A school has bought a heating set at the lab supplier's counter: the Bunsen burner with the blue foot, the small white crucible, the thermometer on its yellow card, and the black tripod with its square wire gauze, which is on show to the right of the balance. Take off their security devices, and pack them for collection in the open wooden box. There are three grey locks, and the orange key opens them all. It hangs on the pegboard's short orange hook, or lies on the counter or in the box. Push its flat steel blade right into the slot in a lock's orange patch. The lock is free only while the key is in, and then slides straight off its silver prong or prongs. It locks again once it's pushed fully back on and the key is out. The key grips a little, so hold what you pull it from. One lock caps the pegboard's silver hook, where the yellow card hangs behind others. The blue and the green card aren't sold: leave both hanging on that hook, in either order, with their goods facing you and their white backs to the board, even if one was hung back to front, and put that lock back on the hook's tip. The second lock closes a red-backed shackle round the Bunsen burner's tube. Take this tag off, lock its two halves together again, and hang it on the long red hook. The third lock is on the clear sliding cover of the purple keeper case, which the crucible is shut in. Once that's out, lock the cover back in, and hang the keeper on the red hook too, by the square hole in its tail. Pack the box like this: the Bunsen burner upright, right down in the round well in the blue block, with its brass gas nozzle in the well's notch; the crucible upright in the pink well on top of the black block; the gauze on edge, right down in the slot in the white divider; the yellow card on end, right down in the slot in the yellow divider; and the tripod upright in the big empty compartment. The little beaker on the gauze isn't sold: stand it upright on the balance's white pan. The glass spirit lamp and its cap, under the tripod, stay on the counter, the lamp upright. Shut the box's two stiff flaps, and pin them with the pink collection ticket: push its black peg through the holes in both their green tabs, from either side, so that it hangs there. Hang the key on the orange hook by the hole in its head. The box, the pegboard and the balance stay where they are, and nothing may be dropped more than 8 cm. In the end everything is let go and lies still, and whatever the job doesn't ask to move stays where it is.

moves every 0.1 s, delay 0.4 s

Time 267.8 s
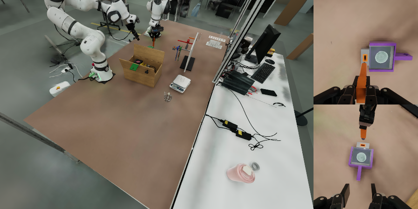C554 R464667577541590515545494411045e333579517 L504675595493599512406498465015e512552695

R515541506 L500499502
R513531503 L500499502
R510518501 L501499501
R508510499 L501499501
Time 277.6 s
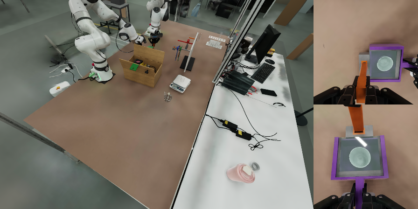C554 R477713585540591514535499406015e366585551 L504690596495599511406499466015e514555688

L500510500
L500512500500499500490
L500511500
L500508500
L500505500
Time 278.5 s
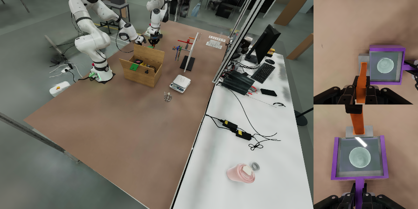C554 R477713585540591514535499406015e366585551 L503692595495599511407499464015e515556686

L500504500
L500504500
L500504500
L500504500
L500504500
L500504500
L503502501500500499490
L505500502501500498490
L509500504
L514500505
L518500507
L522500509
L525500510
R498501499 L527500512
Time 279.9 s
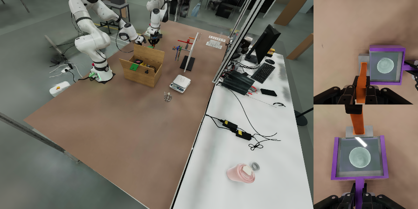C554 R477713585540591514535499406015e366585551 L503692595496599511407500464015e515556686

R498501500 L530500514
R497501500 L531500515
R497501500 L531500516
R497501500 L530500516
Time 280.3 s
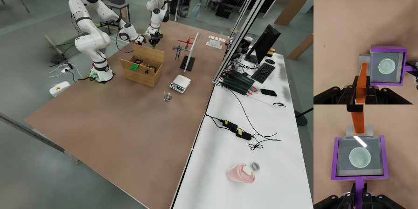C554 R478713585540591514535499406015e366586551 L505692595496599511407500464015e515556687

R497501500 L529500516
R497501500 L528500517
R497501499 L527499517
R496501499 L529499518
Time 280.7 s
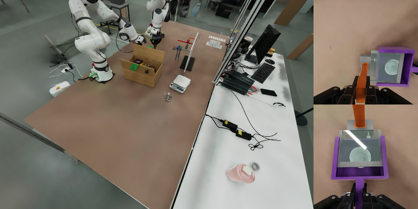C554 R478713585540590514535499406015e366586551 L509692596496599511407500463015e516555687

R496501499 L528499518
R496501499 L528499518
R496501499 L526499517
R496501499 L526499517
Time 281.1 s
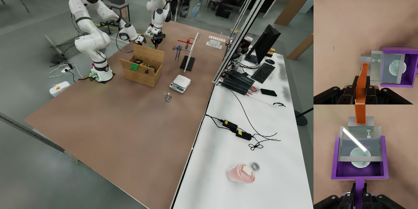C554 R478713585540590514535499406015e366586551 L512693597496599511407500464015e516555688

R496501499 L525499517
R496501499 L525499517
R496501499 L525499517
R496501499 L525499517
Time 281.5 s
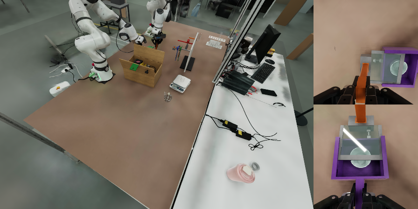C554 R478713585540590514535499406015e366586551 L512693597496599510407500464015e516555688

R496501499 L525499517
R496501499 L525499517
R496501499500500501540 L525499517
R496501499500500501540 L525499517
R496501499500500501540 L525499517
R502496499500501499531 L518496513
R506493499501501499523 L508495509
R507492500501501499514 L501494506
R506492500501501499506 L498494504
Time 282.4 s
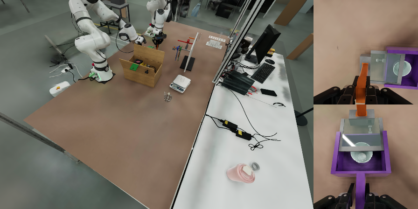C554 R476715585538591514536499407029e366586551 L516694599496599511407500464015e517555688

R505494500 L498494503
R502496501 L498495501
R500497501 L498496500
R499498501 L498496499
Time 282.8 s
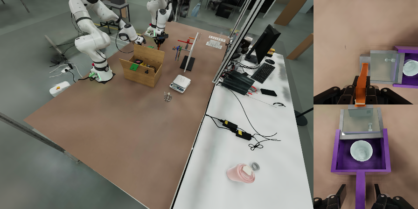C554 R476715585538591514536499407056e365586551 L519694601496599512407501463015e517555690

L498497499
L498498498
L499499498
L499499498
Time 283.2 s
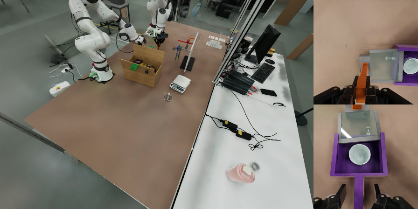C554 R477713585539591514535500406056e366586551 L519693602497599512407501464015e517554691

L500499498
R497493498 L500499498
R494484497 L500499498
R495473498 L500499498
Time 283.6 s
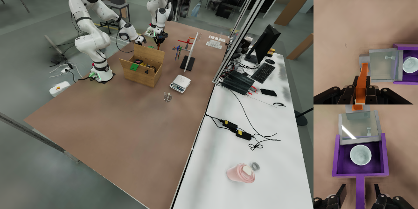C554 R477713585539591515535500406056e366585550 L519693602497599512406501465015e516554691

R494465499 L500500498
R501467502
R507472504501501503500
R517483506500501505500
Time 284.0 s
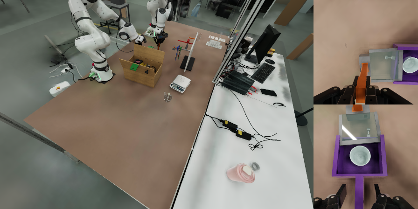C554 R477711585540591514536498407056e366583549 L519692602497599512406501465015e516554691

R525490508499500506500
R528502511499500505500
R529511513499501504500
R523517511499501503500
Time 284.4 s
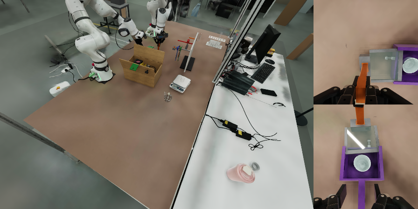C554 R479701585540591514536498407056e365578544 L519692602497599512407501465015e516554691

R518522509
R512520507
R508516507
R506511506
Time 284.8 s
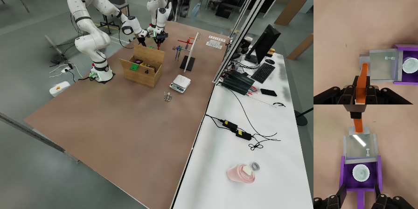C554 R485699587536592514536501407056e370577546 L519692602497599512407501464015e516554691

R506509506
R506508506
R505507506
R506506505
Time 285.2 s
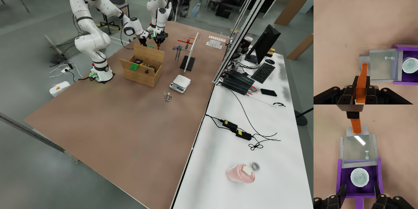C554 R487702587535593513535500406056e373579548 L519692602497599512407501464015e516554691

R505505503
R504503501
R502501500
hold
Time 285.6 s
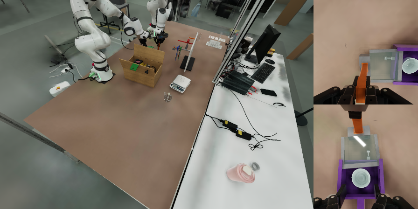C554 R488703589534593513535500406056e373581549 L519692601496599512407501464015e517554691

R499498501
R498498501
R498498500
R498498500
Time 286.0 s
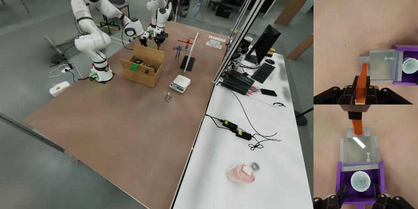C554 R489705589535593512536499407056e372584552 L519693601496599512407501464015e517554691

R498498500
R498498500
R498498500
R498498500
R500502501
R503506501
R505511501
R507514502501501500500
R509515504
R510516504
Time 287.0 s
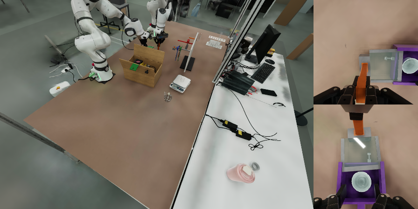C554 R489705589535593512536499407056e372584552 L519693601496599512407501464015e517554691

R510516503
R510516503
R510513501498500497500
R509510501497501497500
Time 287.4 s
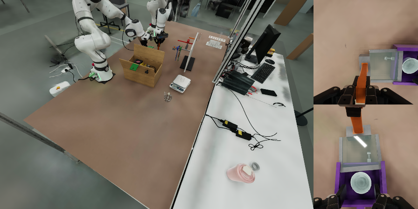C554 R490708590533593514535501406056e375584553 L519693601496599512407501464015e517554691

R508507500497501497500
R507506500497501497500
R506506500498501497500
R506506499498501497500
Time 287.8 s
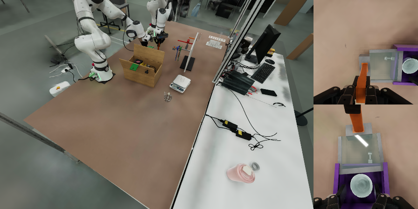C554 R491710590532593515535503406056e377586554 L519693601496599512407501464015e517554691

R505505499498501498500
R505503499
R504501500499502498460
R502500500500501499460
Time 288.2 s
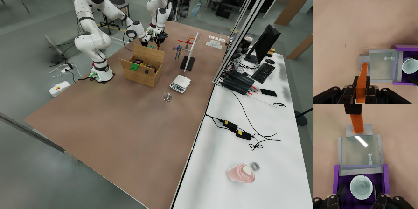C554 R491711591533593514536502407056e377587555 L519693601496599512407501464015e517554691

R500499500500501500460
R499499500500500500460
R499499500500500500460
R499499500500500500460
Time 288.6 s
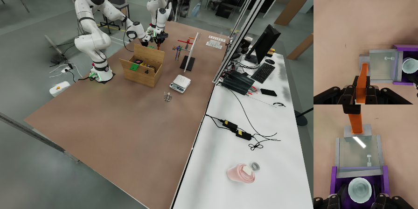C554 R493712590535593513535499406049e377589556 L519693601496599512407501464015e517554691

R499499500500500500460
hold
hold
hold
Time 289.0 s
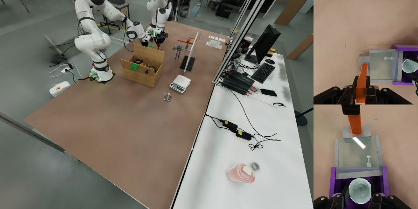C554 R493712590535593512535499406043e376589556 L519693601496599512407501464015e517554691

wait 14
R497499498
R495499498
R494499497
R493499496
R494499496
R495499496
R496491496
R497484496
R495474495
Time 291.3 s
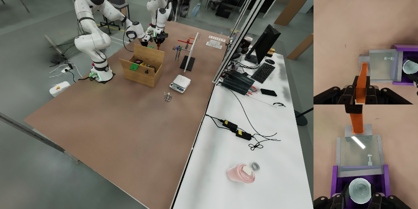C554 R492712591535593512535499406043e376589556 L519692601496599512407501464015e517554691

R492468495
R481460491
R470455486501499503490
R467444479501495505490
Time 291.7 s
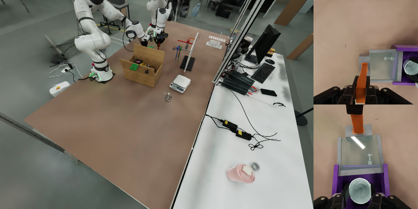C554 R492710590536592512535498406043e374588555 L519692601496599512407501464015e517554691

R468436473500490506490
R473427466500486507490
R476422462500482508490
R478421460500479509490
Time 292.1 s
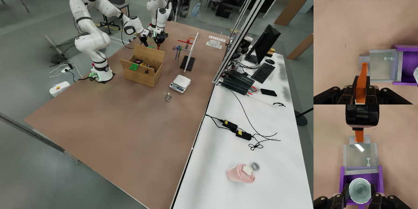C554 R489697589539591512536497407043e369581548 L519693601496599512407501464015e517554691

R479421461499477508490
R482426466498478506490
R484430470498479504490
R484442470498480502490e476501475
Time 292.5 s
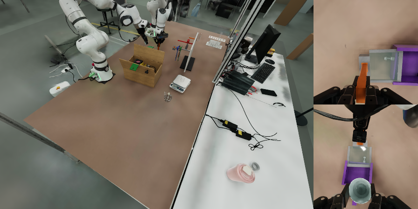C554 R485672581535592515547496412043e360569531 L519693601496599512407501464015e517554691

R484450470498481501490e477503479
R481466459498478501490
R478478449499475501490
R475489431500470501490
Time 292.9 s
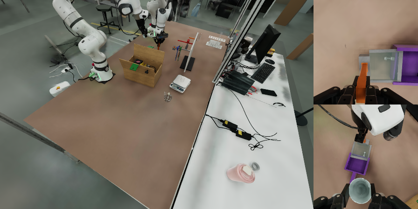C554 R482651570526594521563500422043e354563517 L519693601496599512407501464015e517554691

R471495417502466500490
R469498416503465500490
R468499422504466499490
R471507439504469498490
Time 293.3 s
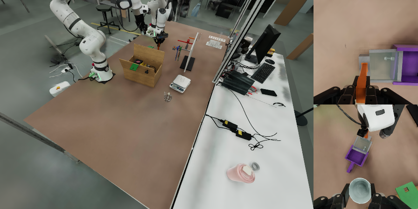C554 R479641558520595523577500436043e350562510 L519693601496599512407501464015e517554691

R474514453504471498490e491501479
R478532471505473498490e500496481
R481545483505474498490
R486560493505477498490
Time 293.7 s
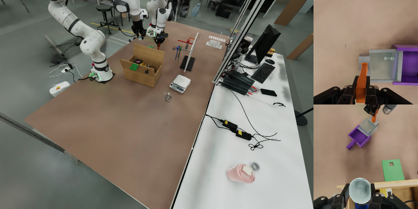C554 R474641532510595529592502462043e348562503 L519693601496599512407501464015e517554691

R492570498505480498490
R495566503505485499490
R498559507506490499490
R500542508506494499490
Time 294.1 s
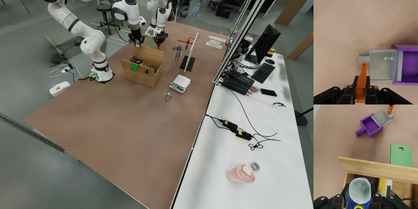C554 R469651520504594533599501484043e349560498 L519693601496599512407501464015e517554691

R501529509506496498490
R501514509505497498490
R501504509505497498490
R501497509505498497490
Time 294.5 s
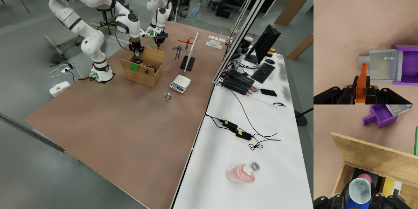C554 R467672517500594533600502497043e359555495 L519693601497599512407501464015e517554691

R502495509505498497490
R502494509505498497490
R501494509505498497490
R501495507504498498490
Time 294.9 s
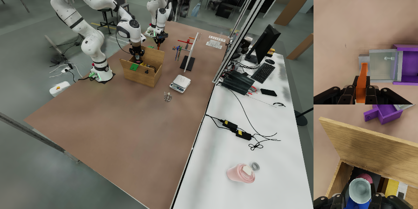C554 R467679517498594533600503498043e366553494 L519693601497599512407501464015e517554691

R500496504502499498490
R500496501
R499497500
R499498500
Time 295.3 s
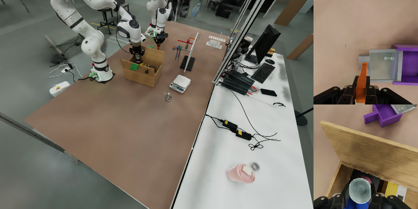C554 R467678519499593536600501499043e366553494 L519693601497599512407501464015e517554691

R498499500
R497500499
R498501499
hold
